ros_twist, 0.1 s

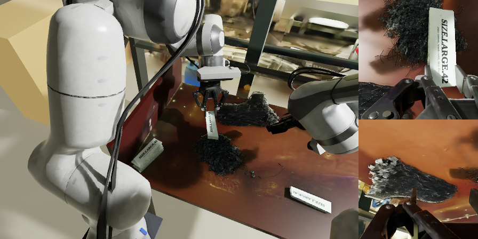R 483 -112 125, 34 45 -83, -79 61 0, 72. L 471 126 100, -47 -22 -86, -43 90 0, 35. Camera -119 12 731, 61 25 -75, 37 -93 -1

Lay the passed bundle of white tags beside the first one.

right_twist: {linear: {x: 0.000, y: 0.000, z: 0.000}, angular: {x: 0.00, y: 0.00, z: 0.00}}
right_gripper: {position: 0.072}
left_twist: {linear: {x: 0.076, y: -0.077, z: -0.003}, angular: {x: 0.01, y: -0.01, z: 0.33}}
left_gripper: {position: 0.000}
